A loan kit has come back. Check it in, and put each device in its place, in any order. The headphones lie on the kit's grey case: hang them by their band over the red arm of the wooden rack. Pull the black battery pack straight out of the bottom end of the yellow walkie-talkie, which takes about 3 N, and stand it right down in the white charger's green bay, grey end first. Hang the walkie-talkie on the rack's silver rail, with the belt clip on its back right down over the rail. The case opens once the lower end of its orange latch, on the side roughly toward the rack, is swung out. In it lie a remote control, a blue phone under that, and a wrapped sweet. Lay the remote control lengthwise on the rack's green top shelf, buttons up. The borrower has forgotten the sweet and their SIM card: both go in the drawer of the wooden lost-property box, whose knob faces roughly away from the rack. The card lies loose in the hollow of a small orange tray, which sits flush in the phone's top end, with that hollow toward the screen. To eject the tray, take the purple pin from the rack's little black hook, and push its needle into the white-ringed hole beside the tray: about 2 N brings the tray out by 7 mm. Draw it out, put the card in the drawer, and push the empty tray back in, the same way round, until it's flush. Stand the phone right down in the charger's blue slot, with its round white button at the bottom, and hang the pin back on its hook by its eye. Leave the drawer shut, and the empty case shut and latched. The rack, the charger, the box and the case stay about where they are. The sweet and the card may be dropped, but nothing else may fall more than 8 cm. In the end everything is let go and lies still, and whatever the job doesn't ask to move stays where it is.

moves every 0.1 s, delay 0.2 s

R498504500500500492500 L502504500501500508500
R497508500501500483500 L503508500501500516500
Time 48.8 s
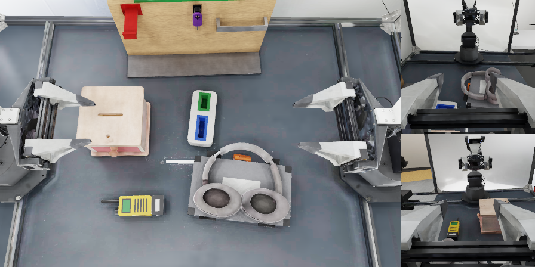C573 R538615288400493499499502600063 L455624293600500499499498400062

R496506500501500479500 L505506500502500520500
R496503500502500478500 L505504500502500520500
R496505500501501478500 L506508497502500520500
R496508501500502478500 L506511496502500521500
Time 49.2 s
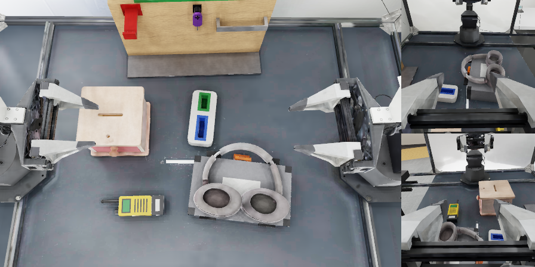C573 R537620288402519499499501600063 L455629293597524499500499400062

R496512500500504480500 L504520489502500519500
R497515499499505483500 L503527484502500517500
R498512498499504488500 L503524484503501513500
R499512499499506489493 L503524485504502512500
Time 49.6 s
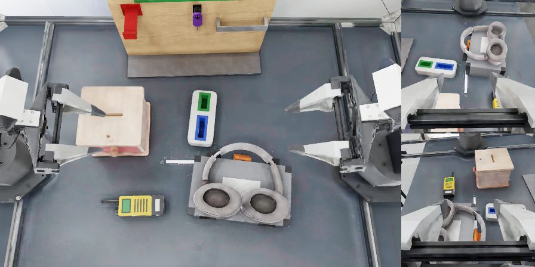C573 R536626289409541503505503600063 L456637290589545500501497400062

R500515499497507490493 L502526484502501512500
R499515498497507490500 L502528482501500513500
R499516499497507490500 L502529481502501513500
R499517499497508489500 L502530481502501513500
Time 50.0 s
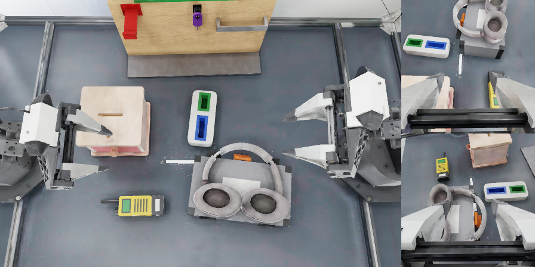C573 R536634289417555509514506599057 L456648284580560500501498400062

R499516498497508490500 L502529481501501513500
R499516498497508490493 L502529480500500513500
R499516498496508490493 L503531480500500513500
R499516499496508490500 L503530480500500513500
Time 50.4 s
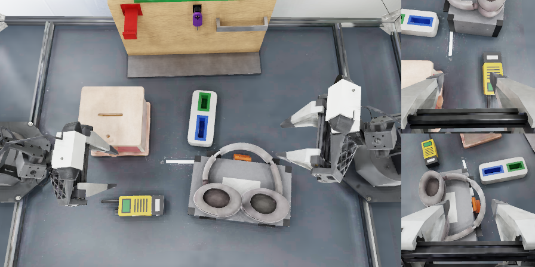C573 R537644289430569515528507596052 L456663277566575500500500400062

R499516498496508490500 L502530480500500513500
R499517497496508490500 L502531479500500514500
R499517497496508490500 L502530479499500513500
R499521497494509488493 L503523483499500510500
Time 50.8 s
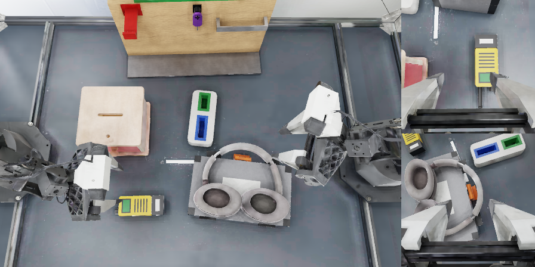C573 R538653289443580519539507592050 L456675271551586500501500400062

R500525498493511486493 L503517486500500508500
R500526499494512486492 L504512488500500506500
R499522500495511488495 L503509489499501504500
R499517500496509491500 L503507491499501503500
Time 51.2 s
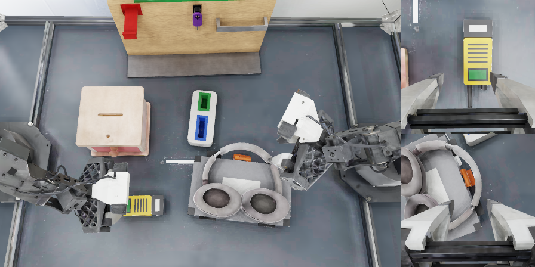C573 R539664289461590519552504585041 L456683267541591500501500400062

R497508500497506495500 L503502494
R497505500498505496500 L504500494499500501500
R497505500498505496500 L504500494
R497505500498504497500 L504500494500501501500
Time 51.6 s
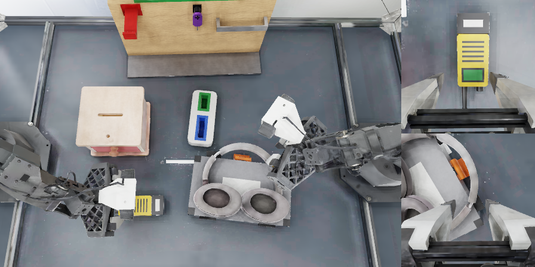C573 R540669289472594518558502581040 L456686265537593500501499400062

R497504500498504497500 L503500494
R497503501498504498500 L503499495500501500500
R497503500498504498500 L503499495499500500500
R496502500499504498500 L504499495499500500500
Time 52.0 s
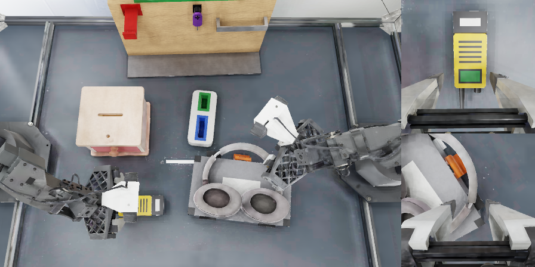C573 R540673289478596517562500578040 L455687264535594500501500400062

R496500500499502498500 L504498495
R496498500 L504497496
R496495501 L504495497
R496495501 L504494497
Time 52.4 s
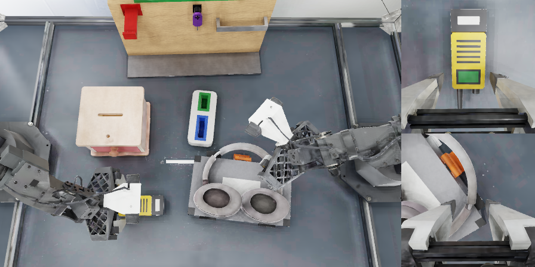C573 R540675289482597516565499576040 L455688264534594500501499400062

R496494500 L504495497
R496494500 L504495497
R497495500 L503495498
R498496500 L502496499
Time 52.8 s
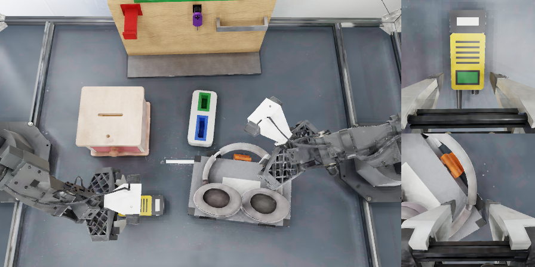C573 R540674289482597516565499576040 L456688264534594500501499400062

R499497500 L502497499
R499498500 L501497499
hold
hold
